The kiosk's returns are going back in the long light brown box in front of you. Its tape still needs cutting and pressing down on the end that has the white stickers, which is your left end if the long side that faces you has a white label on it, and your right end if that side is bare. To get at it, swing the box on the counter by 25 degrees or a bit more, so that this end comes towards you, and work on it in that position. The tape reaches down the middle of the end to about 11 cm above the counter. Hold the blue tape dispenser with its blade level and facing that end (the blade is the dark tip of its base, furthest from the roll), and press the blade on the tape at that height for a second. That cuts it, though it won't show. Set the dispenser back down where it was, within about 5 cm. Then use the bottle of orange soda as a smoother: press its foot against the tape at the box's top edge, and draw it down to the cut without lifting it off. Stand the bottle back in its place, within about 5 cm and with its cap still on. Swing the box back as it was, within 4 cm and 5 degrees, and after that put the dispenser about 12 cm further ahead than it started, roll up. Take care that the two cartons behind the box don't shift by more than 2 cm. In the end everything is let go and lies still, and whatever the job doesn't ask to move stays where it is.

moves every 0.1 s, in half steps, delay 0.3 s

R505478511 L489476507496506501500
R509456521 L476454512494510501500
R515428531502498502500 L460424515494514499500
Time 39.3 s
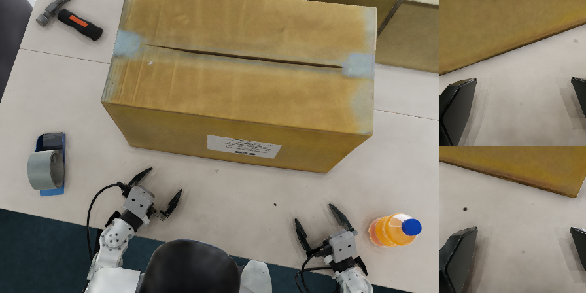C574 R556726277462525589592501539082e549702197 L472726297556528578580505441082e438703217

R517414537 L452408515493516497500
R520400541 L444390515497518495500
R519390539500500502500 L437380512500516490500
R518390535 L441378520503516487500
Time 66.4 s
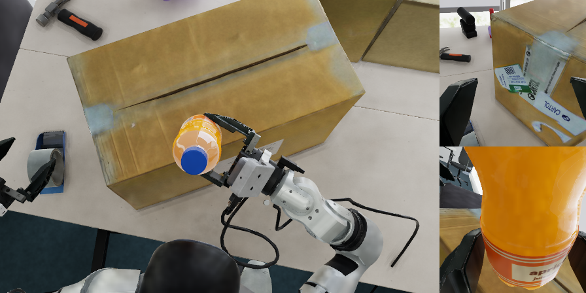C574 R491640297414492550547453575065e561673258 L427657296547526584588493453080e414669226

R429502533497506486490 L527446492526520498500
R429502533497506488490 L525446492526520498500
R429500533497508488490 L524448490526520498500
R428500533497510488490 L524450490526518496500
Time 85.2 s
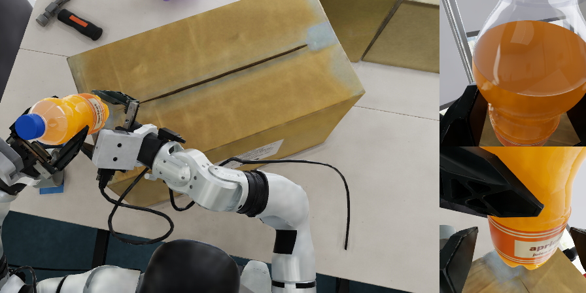C574 R451642304414517548534449579081e527655271 L451632302570481569572518432058e413669237

R485496507
R489496507
R495496503502500502460
R498496500502500502460
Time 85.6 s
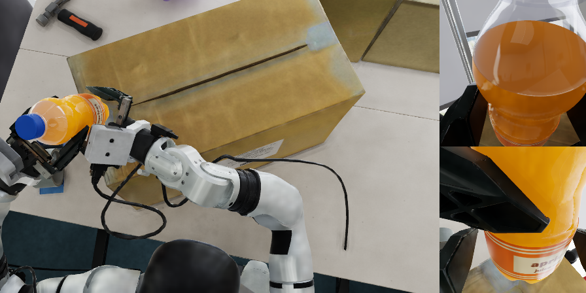C574 R448642306414517548534449579081e525655270 L451632302570481569572518432058e413669237

R498494498502500502460
R500494500502500502460
R500494500502500502460
R500494500502500502460
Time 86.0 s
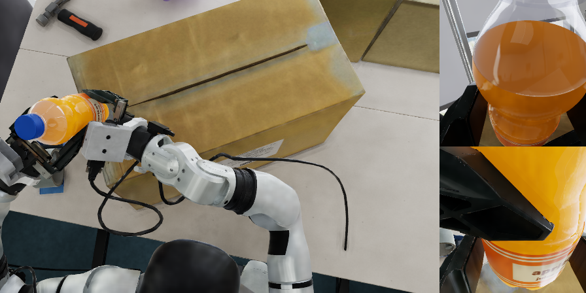C574 R447643307414517548534449579065e524655270 L451632302570481569572518433058e413669237

R500494500
R500494500
R500496500
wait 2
L500502500500500502525
L500502500500500502525
L488506491500500500520
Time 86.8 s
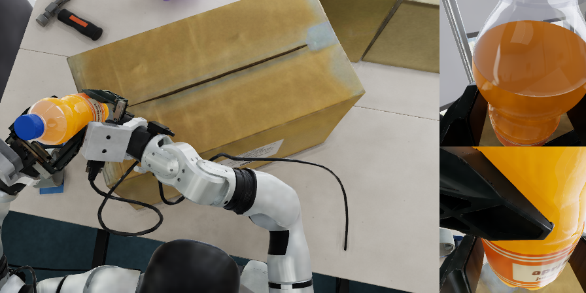C574 R447643307414517548534449579065e524655270 L451632302570480569572518433058e413670237

L477510481
L461514464
L453518455
R524496490 L453516457
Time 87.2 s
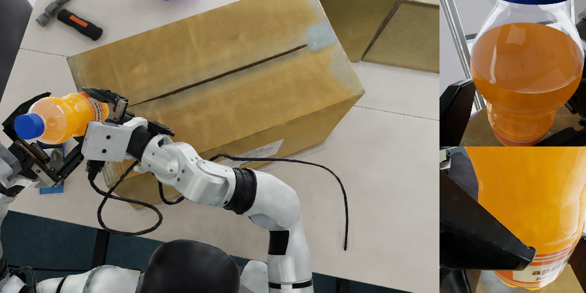C574 R447642307415517549535448578065e524655270 L450631300570479568571518432081e413670236

R547492483 L461514464
R566492477498498502490 L477512481
R572492473 L488508494
R571492469500496502490 L497508503
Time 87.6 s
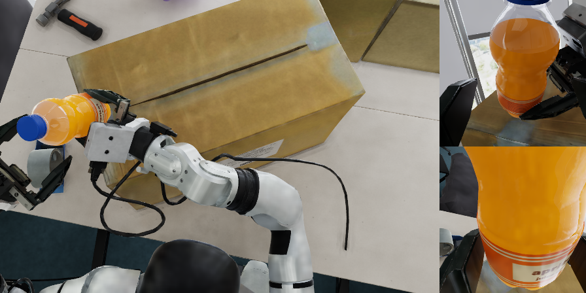C574 R450642307414516549535448578065e526656270 L443633292570478568571518432081e414674231

R571492467 L497508503
R571494467500494502490 L499508504
R571496469 L499508504
R571498469498496502490 L498506502
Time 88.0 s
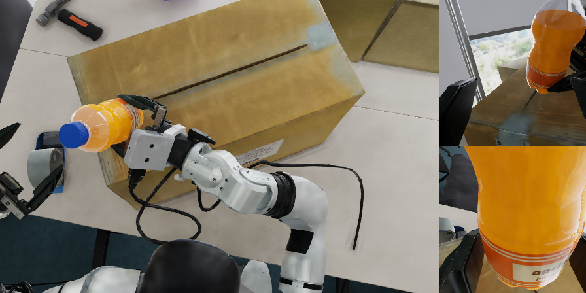C574 R463641303414515549535449578065e537658270 L440633290570478567571519432081e414675230

R569500470 L498504502
R571504471499498504490
R569504472
R572506473
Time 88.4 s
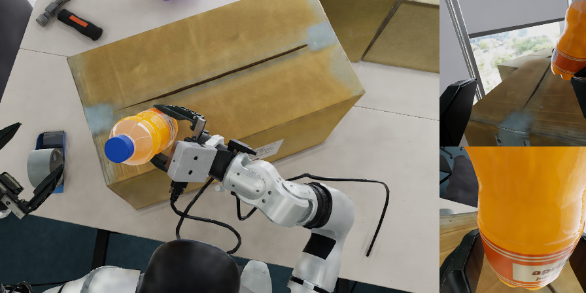C574 R477640299413514548535449578065e549661267 L440634290570479568571518432081e414675229

R570506474501498504490
R570510476499498506490
R568510476501498506490
R568512476501498506490
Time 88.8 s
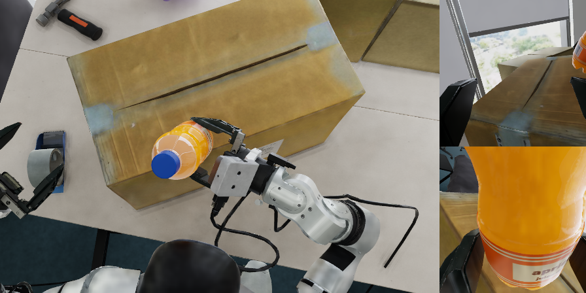C574 R491642294413513548536449578065e559666260 L440634290570479568571518432081e414675229

R569514478501500506490
R570518482502504508490
R568520482504504507490
R566524485504504507490
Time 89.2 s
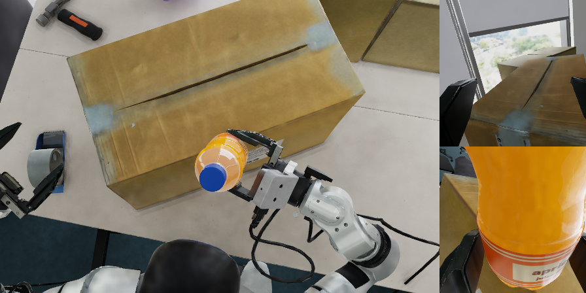C574 R504646291413511548538451579065e568673249 L440634290570479568571518432081e414675229

R567526487503506505490
R567530487503508505490
R567532489501508506490
R567536489500510508490
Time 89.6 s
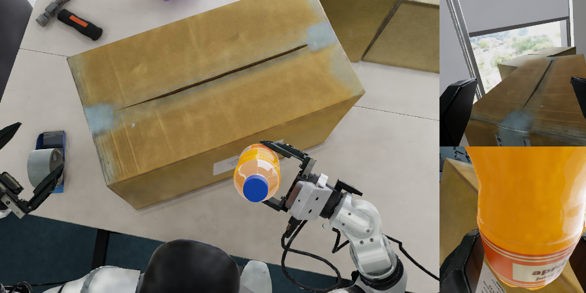C574 R516651288414507551542453578065e571681237 L440634291570479568571518432081e414675229

R565538487498512509490
R564542485497514507490
R562542486495514507490
R562544486494514508490
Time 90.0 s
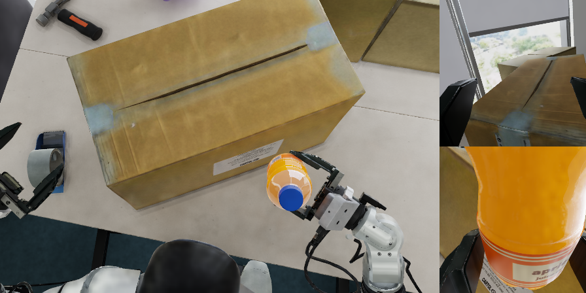C574 R529658286418504557549455574065e570689227 L440634291570480568571518432081e414675229

R560546486494516510490
R560550484492518510490
R558550485492518510490
R558550483490518510490
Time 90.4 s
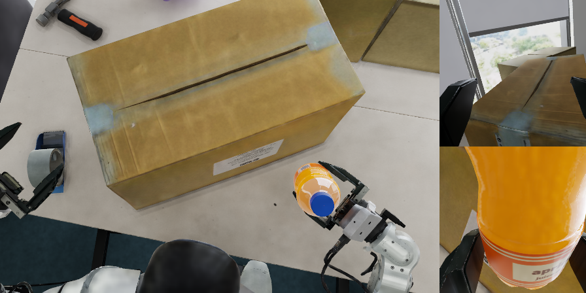C574 R541665284424501565559459570065e567694218 L440634291570480568571518432081e414675229

R556552483490520510490
R553554482488520511490
R553554482488522511490
R553556482486522511490
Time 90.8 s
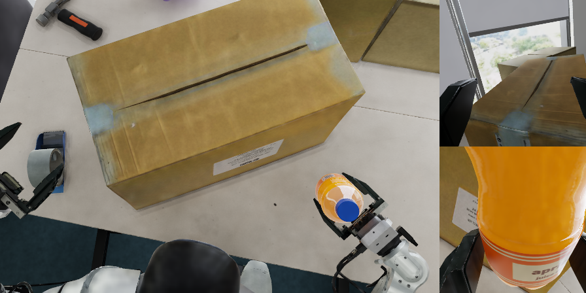C574 R553674282434500575570466562065e562698211 L440634291570480568571518432081e414675229

R551556480486524511490
R551558480487524513490
R550558478487526513490
R551558480487526513490e486498474
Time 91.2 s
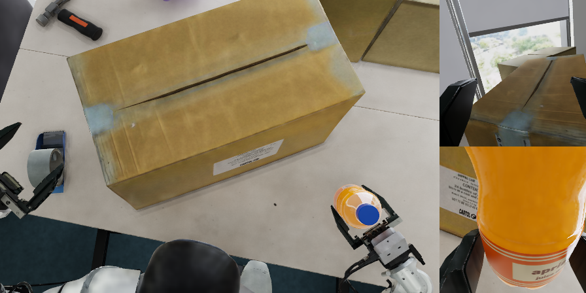C574 R563684279446502584581474552065e558701206 L440634291570480568571518432081e414675229

R548558479487526513490e486498476
R547558481487524513490
R545558482487524513490
R547562481487526513490
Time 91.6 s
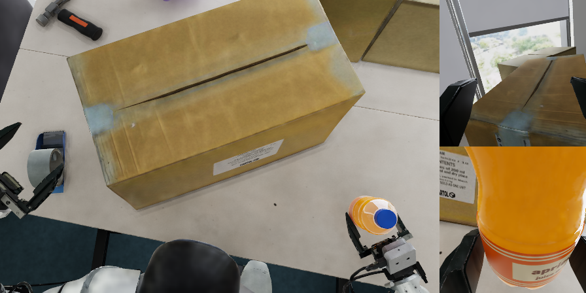C574 R574694275463506593591483538065e555702203 L440634291570480568571518432081e414675229

R545564480487526513490
R543562480488524511490
R535554484490520510490
R526542486492514508490
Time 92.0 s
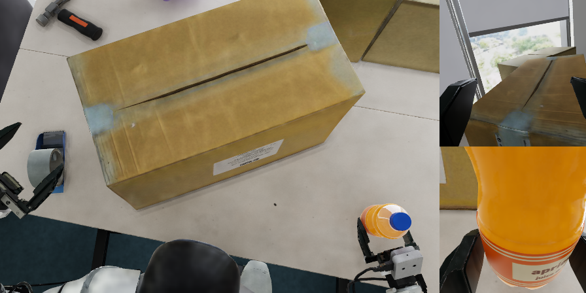C574 R584705272478511597597491523065e553702202 L440634291570480568571518432081e414675229

R518536490494510508490
R512530491495506505490
R508526492497506505490
R505522493497504505490
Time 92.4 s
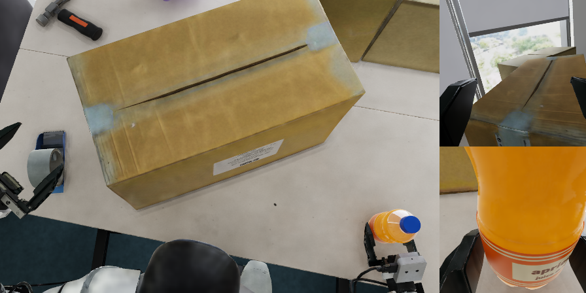C574 R591714270491516598599497510065e552704203 L440634291570480568571518432081e414675229

R503518495
R499510496
R497510497498498502490
R495512497
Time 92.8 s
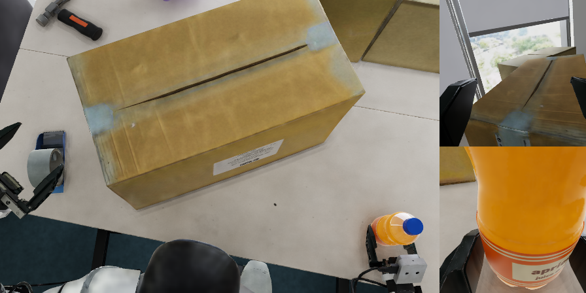C574 R594719268496518598600499505065e552704204 L440634291570480568571518432081e414675229

R495514497498498502490
R495514497
R492510500
R490506500
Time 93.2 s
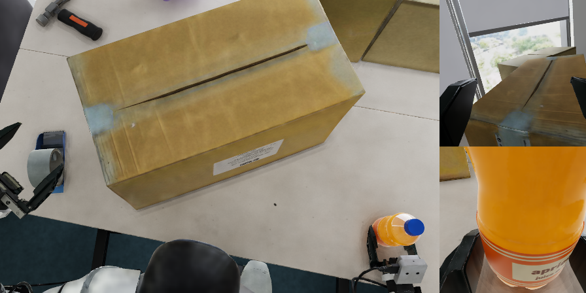C574 R595721268497518598600499503065e552705205 L440634291570480568571518432081e414675229

R489502498
R489502498
R489502498
R489502498
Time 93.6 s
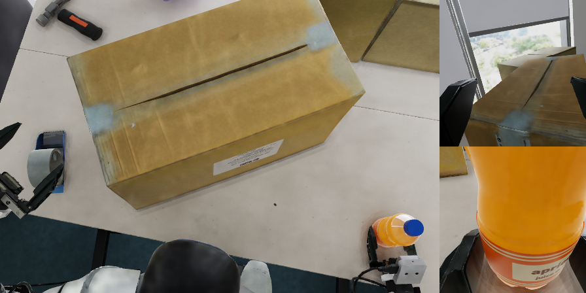C574 R595722268498518598600499502065e552705206 L440634291570480568571518432081e414675229

R490500500
R494500499
hold
hold
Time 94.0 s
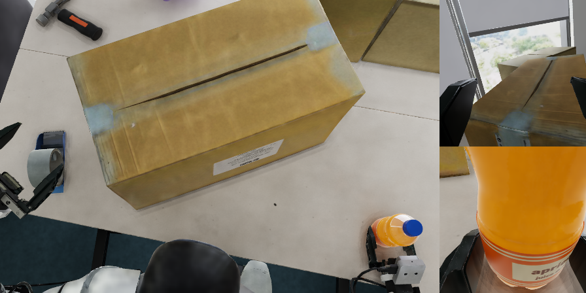C574 R595722268497518598600499503064e552705206 L440634291570480568571518432081e414675229

hold
hold
R500500500500502500519 L500516498499504504500
R500500500500502500519 L501532496495510507500
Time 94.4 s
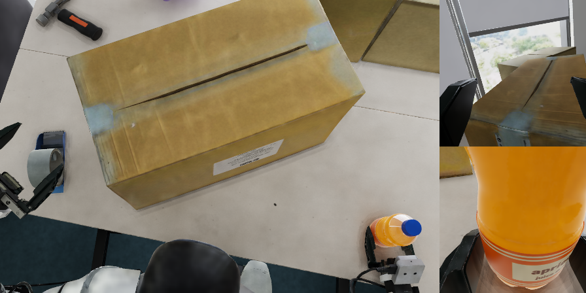C574 R594722268496518598600500504064e552705205 L440634291570480568571518432081e414675229

R502496475500502500515 L499544494495514507500
R503496448 L499550494495516507500
R505486431 L498552492495516507500
R506476429 L500552492494516508500
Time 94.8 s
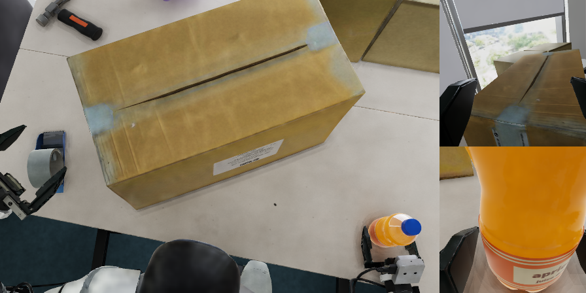C574 R594722268496518598600500505080e552704204 L441638290573483566568519429081e414676229

R509450449503494497500 L502548491495514507500
R511428469505488495500 L504544491495514505500
R509432486503488497500 L503534493497510505500
R507434496504488499500 L503532493497508503500
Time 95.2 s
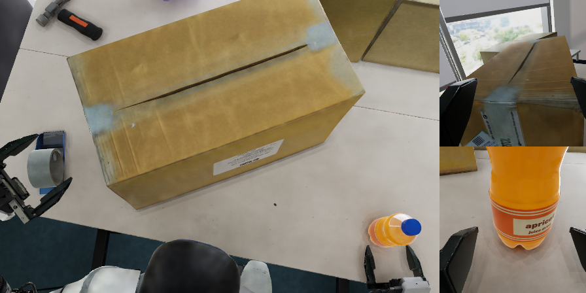C574 R594719257495519598600501505081e551702199 L440647289580489559560519422081e415679228

R509428502502486500500e534456486 L505530493498508502500
R510418506502484498500e538448487 L505532493498508502500
R505448503502490500500 L505520495498506502500
R498454517504490501500 L506524492498506502500
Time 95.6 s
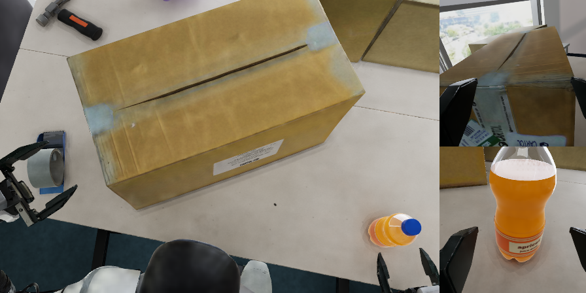C574 R596707255487517598599497514081e555697196 L441654288584493554555517418081e416681227

R494446528502486500500 L508532490497508505500
R494446528502486498500 L508532490497508505500
R492452535502486498500 L512534489497510505500
R487454544502484500500e529466518 L513540487497510503500
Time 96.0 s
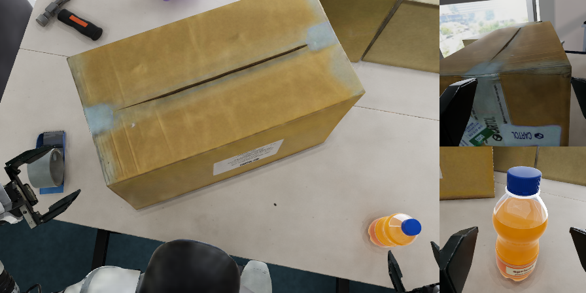C574 R596696257478517596597496523081e561690196 L441659287585495552552516416081e417683226

R482456557500482500500e532464525 L517546484497508503500e511508477
R479464560500482500500 L518548481497508503500e510506473
R479470562500484502500 L523546483495506503500
R477474563500486500500 L523544483496504501500
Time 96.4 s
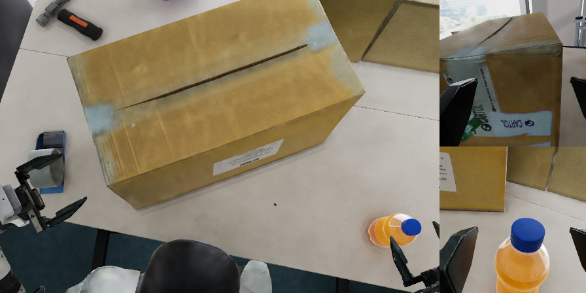C574 R592687265466517592593493535081e566685199 L442666285588498548548514413081e418685225

R475482563498486502500 L525544484494498501500
R472488564497486503500 L525544484494494501500
R470492564497486505500 L529542485492488502500
R470498564497486505500 L532542487492484502500e532506454
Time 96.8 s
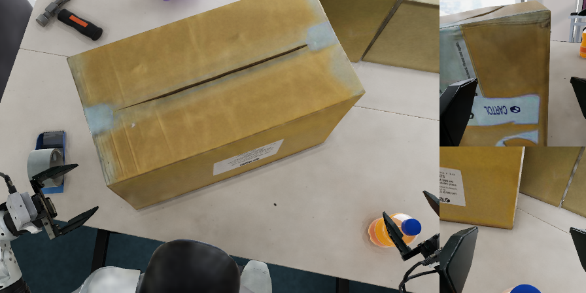C574 R587681277455517588588492547081e571681207 L445674282588501547546511412081e421687220

R468502565495486505500 L534538488494480499500e538504450
R465508563495488503500 L535534490494478499500
R465516561493488504500 L533526492496476499500
R466518557495490505500 L531522493496478501500
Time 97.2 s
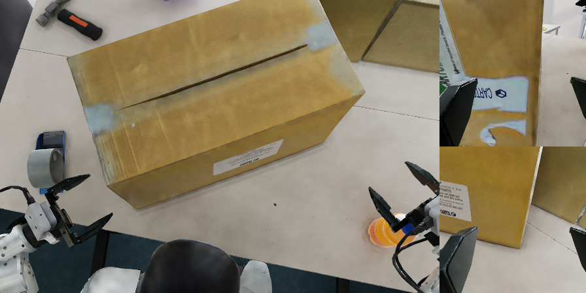C574 R580678290444515582582493557081e573680217 L449683280583504555555505416081e426689213

R479516542495494503500 L523514495498486500500
R483514533494496501500 L519508496498490500500
R484510530497496503500 L516506496498492498500
R484508530 L516504496498492498500
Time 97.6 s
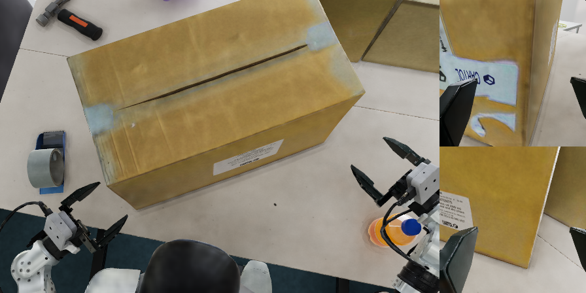C574 R572679300436515576576496565081e574680227 L453688279574506567567501426081e434690205

R487506525498498502500 L514504497
R492502520 L511502495500496500500
R494500518500498502500 L509502496e505486487
R496500517 L512500497500496498500e503482487
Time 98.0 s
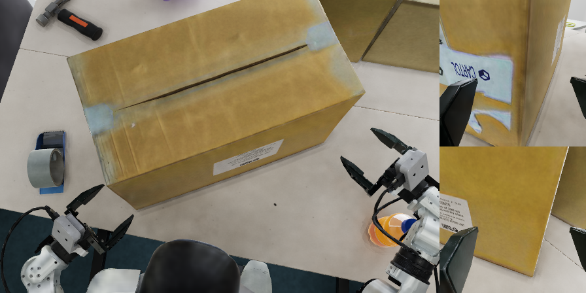C574 R568681305433515573574499568081e573681232 L455690279570507571572500430081e437690203

R494500518e499492515 L512498497
R491498516502498500500e499492513 L512496497502496498500
R491494516 L510498498
R497492513 L510498498
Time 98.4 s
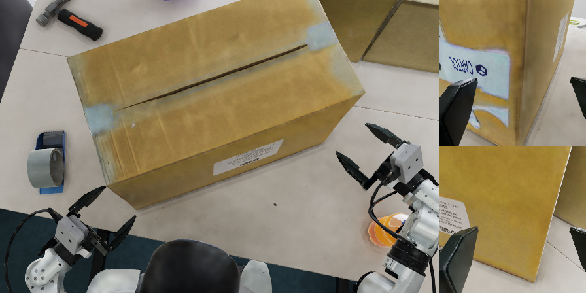C574 R567682308432515572573501569081e572682234 L455691279568509573573500432081e438689201

R498494509 L508496498
R499492506 L508496498e501492494
R501490506 L508496498
R501490506 L508494498
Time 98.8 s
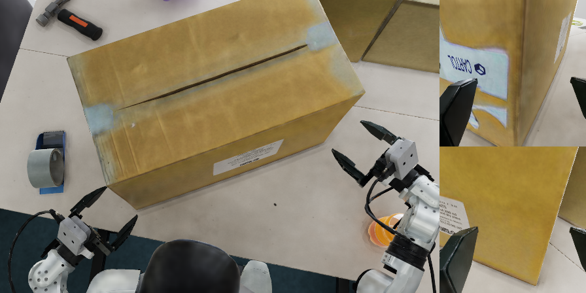C574 R565683309431516571572501570081e572681236 L456691279566509574575499434081e439688200

R501490506 L506494499
R501492504 L504496499
R500494502
R500496502
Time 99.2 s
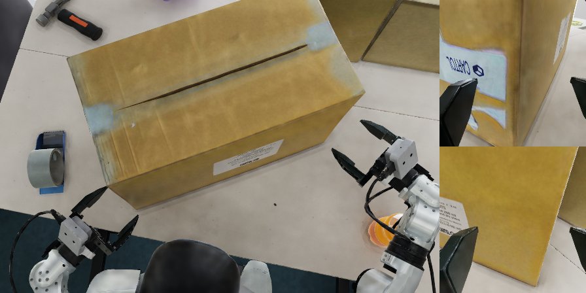C574 R565683309431515571572501570081e572681236 L456691279566508574575500433081e439688200

hold
hold
hold
hold
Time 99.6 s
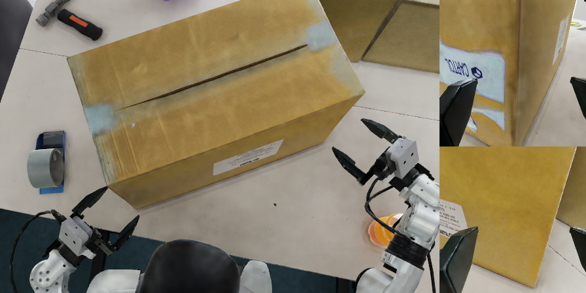C574 R565682310431515571572500569081e572681237 L457690279567508574575500433081e439688200

R485500526 L509500512
R470500550 L516500527
R463508556 L516502542
R468516546494502499500 L505504550
R464514523 L507506541
R460510505 L519504529e473502527
R458498487 L526496515e477492516
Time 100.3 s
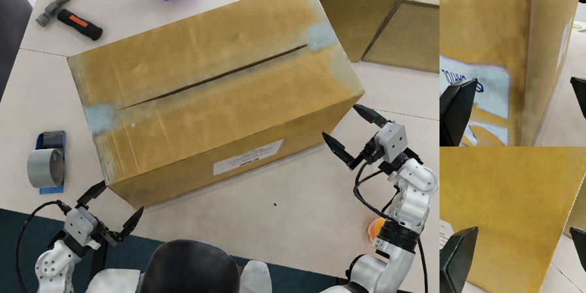C574 R560681318431513571572499570081e570681242 L459690284567507574574500433081e435690204

R454486478498492502500 L530486507
R461478472499488504500 L526476506502508498500
R466472469501486504500 L523470509502512498500
R470470466503488505500 L522470514503516497500
